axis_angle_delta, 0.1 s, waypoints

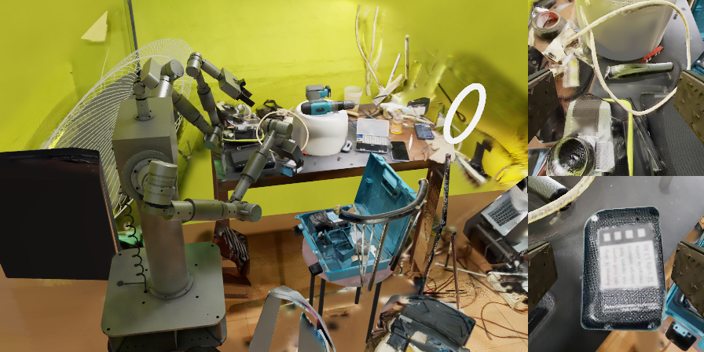R 501 195 284, 39 44 -81, 68 -73 -6, 75. L 358 433 460, 74 2 -67, 1 -100 -2, 78. Camera 142 -1491 1376, 12 82 -56, 99 -14 0

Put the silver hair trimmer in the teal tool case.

right position: -0.7 -0.8 1.5; rotation: 0.63 -0.77 0.08 1.6; gripper: 7.3
left position: 0.0 0.0 0.0; rotation: 0.13 0.96 0.26 0.1
